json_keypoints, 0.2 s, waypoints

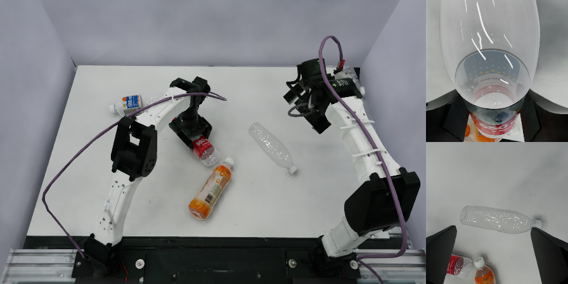R 385 -259 222, 54 -25 -81, -70 -67 -26, 92. L 396 64 27, 0 0 -100, 64 -77 0, 54. Camera -157 9 958, 51 0 -86, 0 -100 0
{"right": {"points": [321.2, -229.2, 318.3, 424.5, -222.0, 235.9, 346.5, -296.5, 207.2]}, "left": {"points": [395.9, 63.6, 147.5, 419.1, 35.0, 27.4, 371.9, 92.1, 27.5]}}

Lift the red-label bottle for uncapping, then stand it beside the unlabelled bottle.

{"right": {"points": [311.4, -226.3, 324.4, 410.1, -206.7, 238.4, 329.7, -275.5, 202.9]}, "left": {"points": [394.7, 64.3, 149.0, 404.7, 52.5, 28.8, 383.6, 78.0, 29.1]}}
